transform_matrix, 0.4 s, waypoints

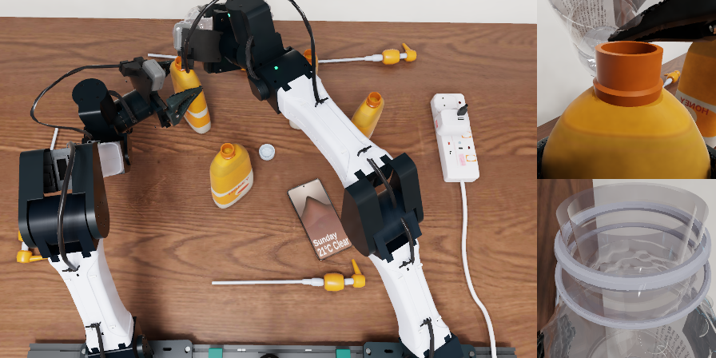R 569 141 242, 67 62 -42, 58 -8 81, 69. L 515 186 158, 60 -80 -3, -80 -61 1, 74. Camera 15 34 916, 36 -2 -93, 1 -100 2
right matrix: -0.468 0.577 0.670 0.569 0.784 -0.078 0.615 0.141 0.407 0.813 -0.416 0.242; gripper: 0.069
left matrix: 0.026 -0.796 0.605 0.515 -0.018 -0.605 -0.796 0.186 0.999 0.009 -0.030 0.158; gripper: 0.074

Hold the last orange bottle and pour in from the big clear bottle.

right matrix: -0.632 0.323 0.704 0.575 0.768 0.143 0.624 0.148 0.101 0.935 -0.339 0.240; gripper: 0.029
left matrix: 0.026 -0.794 0.607 0.515 -0.018 -0.608 -0.794 0.186 0.999 0.010 -0.030 0.158; gripper: 0.033
